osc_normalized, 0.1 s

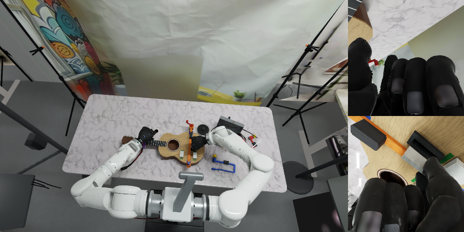R 416 -106 120, -26 1 -96, -5 -100 0, 4, tips 29 -146 201, 33 -142 181, 12 -122 113, 25 -126 115, 25 -115 98. L 472 198 162, 21 -42 -88, 91 -25 34, 34, tips -19 146 192, -7 180 196, -9 130 109, -4 126 98, 9 126 85. Camera -80 13 1416, 50 3 -87, 7 -100 0

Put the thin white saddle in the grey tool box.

[0.020, -0.026, 0.046, -0.005, 0.005, -0.041, 1.00, 0.000, 0.000, 0.000, 0.000, 0.000, 0.000, 0.000, 0.000, 0.000, 0.000, 0.000, 0.000, 0.000, 0.000, 0.000, 0.000, 0.000, 0.000, 0.000, 0.000, 0.000, 0.22, 0.000, 0.000, 0.000, 0.000, 0.000, 0.000, 0.000, 0.000, 0.000, 0.000, 0.000, 0.000, 0.000, 0.000, 0.000]
